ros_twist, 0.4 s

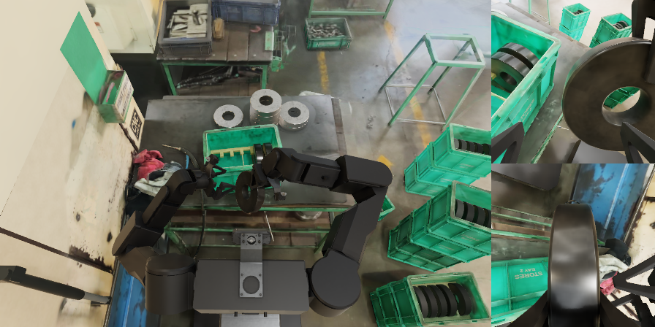R 337 -21 335, -14 45 -88, -29 83 47, 31. L 373 80 311, 31 -82 -48, -86 -46 24, 84. Camera -116 11 1245, 51 1 -86, 1 -100 0

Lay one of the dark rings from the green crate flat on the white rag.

right_twist: {linear: {x: 0.001, y: 0.000, z: -0.001}, angular: {x: 0.00, y: -0.01, z: -0.01}}
right_gripper: {position: 0.020}
left_twist: {linear: {x: 0.000, y: 0.000, z: 0.000}, angular: {x: 0.00, y: 0.00, z: -0.01}}
left_gripper: {position: 0.085}
